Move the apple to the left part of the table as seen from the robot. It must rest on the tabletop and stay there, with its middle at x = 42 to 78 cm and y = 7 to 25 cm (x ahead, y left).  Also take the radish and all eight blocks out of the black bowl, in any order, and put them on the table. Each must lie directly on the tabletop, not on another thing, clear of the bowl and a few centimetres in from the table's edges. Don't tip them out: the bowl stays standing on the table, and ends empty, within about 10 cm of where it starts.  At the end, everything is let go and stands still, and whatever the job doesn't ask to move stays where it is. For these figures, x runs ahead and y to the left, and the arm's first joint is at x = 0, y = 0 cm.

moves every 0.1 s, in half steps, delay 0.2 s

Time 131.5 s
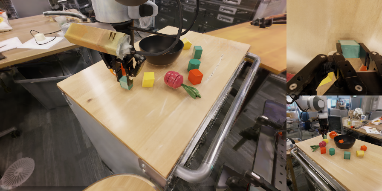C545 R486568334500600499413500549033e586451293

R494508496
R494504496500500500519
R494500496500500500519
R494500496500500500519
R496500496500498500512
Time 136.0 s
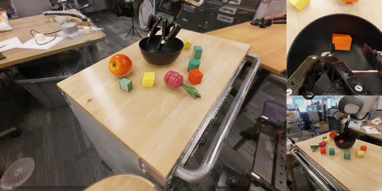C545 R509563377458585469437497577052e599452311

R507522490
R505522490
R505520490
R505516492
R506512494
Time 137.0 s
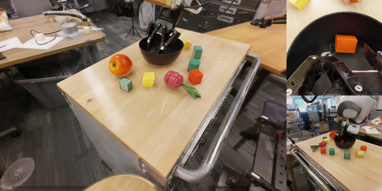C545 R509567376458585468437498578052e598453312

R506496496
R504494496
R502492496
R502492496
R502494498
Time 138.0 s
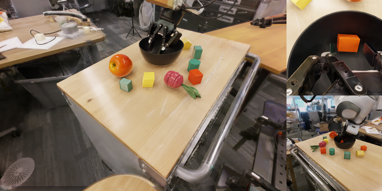C545 R510567375457585468438498578052e599452312

hold
R498504502
R494508500498502502500
R492510499
R490512499
R488514501
R488516501
R486518501
R486520501
R486522501
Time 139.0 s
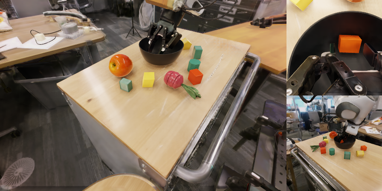C545 R509568374457584468438498579052e598452312

R486522499
R486522499
R486522499
R486518501
R488516503
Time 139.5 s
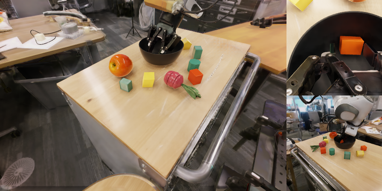C545 R509569373457584468439499579052e598453312

R488514503
R488512503
R488512503
R490512503
R492508505
R492504505
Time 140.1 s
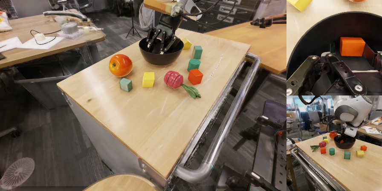C545 R508571373457584468439499579052e598453312

R494500506
R496498506
R498498504
hold
hold
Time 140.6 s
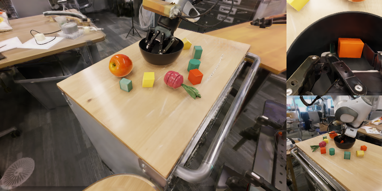C545 R507572374456584468439498579052e597454313

hold
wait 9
R502500498500502500460
R500500498500502500460
R500500498500502500460
R502500498500500500461
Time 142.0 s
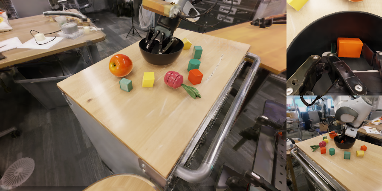C545 R507572374456584468439498579044e597454313

R504484500500500500463
R508470503500500500463
R512442501500500500463
R514418499
R511402487504496498490
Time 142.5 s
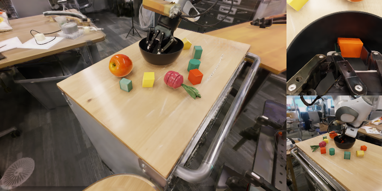C545 R507570374456584468439498579037e597453312

R510398473510492495490
R507408454517486491490
R506420436521482487490
R509436422523478484490
R512446417525476484490
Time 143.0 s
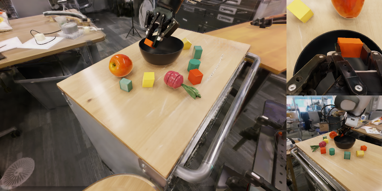C545 R505554371457585470433493574037e601448306

R512456413527474482490
R514464413531472482490
R514474413533470482490
R514480413533470482490
R518488413533468482490
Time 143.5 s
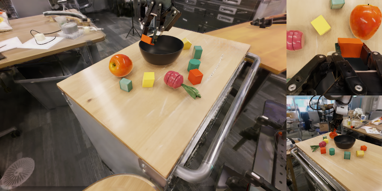C545 R504546357469592475421490560037e604442296

R520494415533466482490
R524506417531466482490
R527514420529468484490
R531530428527468484490
R534540436527470484490
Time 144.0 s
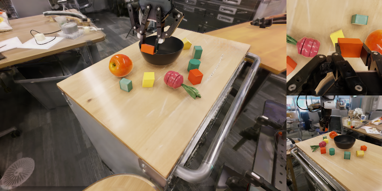C545 R504546338486598486407492536037e607439287

R538554448525472486490
R537562458523474488490
R534566470519478489490
R527566482517482493490
R517552491512488497490
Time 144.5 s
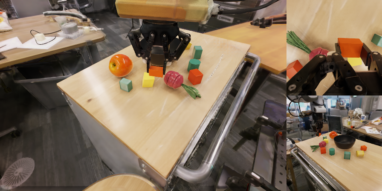C545 R510557326499600495402500517037e607438284

R508548497510494499490
R504542500508496501490
R500538502508498501490
R498528502508498501490
R498524502508498503490
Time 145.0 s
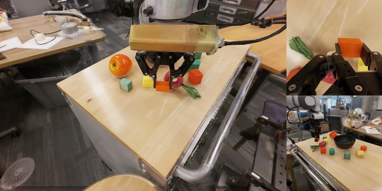C545 R513566325501600497401502513037e605439285

R496522502508498503490
R496520502508498503490
R496520502508498503490
R496520502506498502490
R496520502506500500490
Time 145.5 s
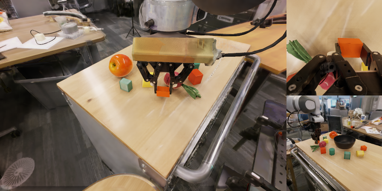C545 R514570324501600497401501513036e604439286

R496516504506500500490
R494510504506498502490
R492506503508498503519
R494502506508498503519
R494500504508498503519
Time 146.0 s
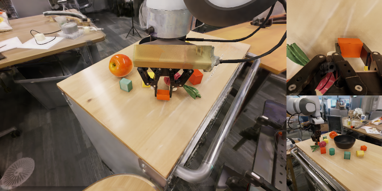C545 R514573324501600497401502513036e602440286

R494500504506498502512
R496502500
hold
hold
hold
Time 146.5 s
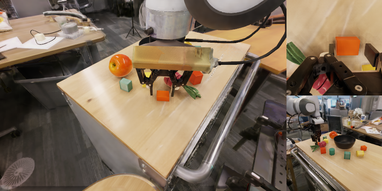C545 R513573325500600500401500512055e602440286

hold
R502498504
hold
hold
hold
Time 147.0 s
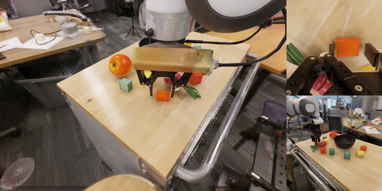C545 R513573325500600500401500512055e602440286

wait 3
R500484500
R500468500
R500440500
R502416498
R504398496500500498512
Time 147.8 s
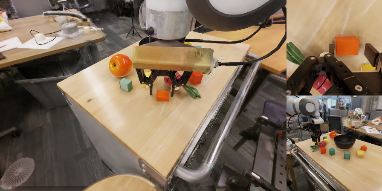C545 R513571325500600501401499512055e604439285

R506392494498500498512
R507406492496500498512
R507422490
R505452488
R503474488494500500500
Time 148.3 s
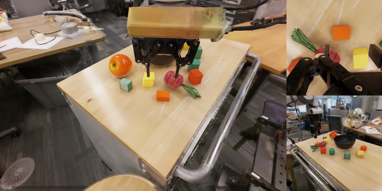C545 R513555326500600503401500512069e610437281

R503488486494500500500
R503494486492500499500
R503494488492500499500
R503494488492500499500
R503492490
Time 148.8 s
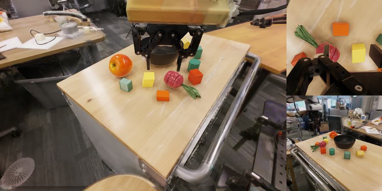C545 R513553326500600503401500513069e612436280

R500492494
R500492498
R500496500
hold
hold
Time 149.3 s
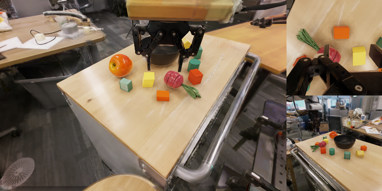C545 R513552325500600500401500512069e612436280

hold
hold
hold
hold
hold
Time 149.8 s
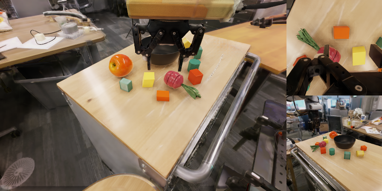C545 R513551325500600500401500512069e612436280

hold
hold
hold
hold
hold
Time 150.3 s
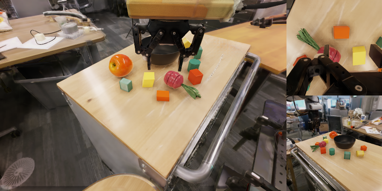C545 R513551325500600500401500512069e612436280

hold
hold
hold
hold
hold
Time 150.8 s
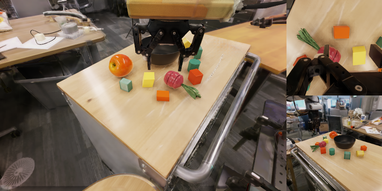C545 R513551325500600500401500512069e612436280

done
